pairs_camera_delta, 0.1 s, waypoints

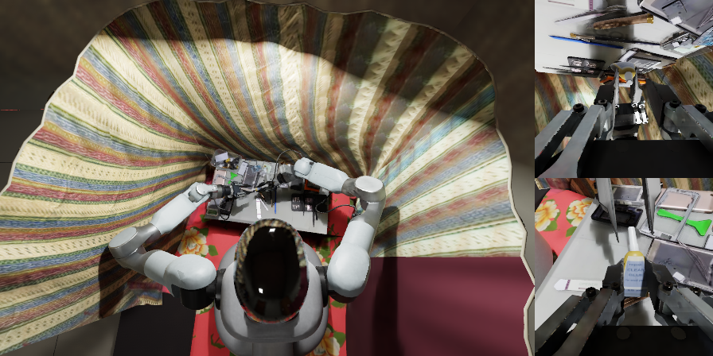R -54 62 1290, -79 37 49, -17 -90 41, 20. L -85 60 1271, 80 -3 60, -27 -91 31, 31. Camera 1335, -1 -32 -95

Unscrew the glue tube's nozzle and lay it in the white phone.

R: position x=+0 y=+0 z=+0 rotation rx=+0.0 ry=-0.1 rz=+0.0 grip=-16 | L: position x=+4 y=+2 z=+3 rotation rx=-0.7 ry=-0.5 rz=-0.5 grip=-1
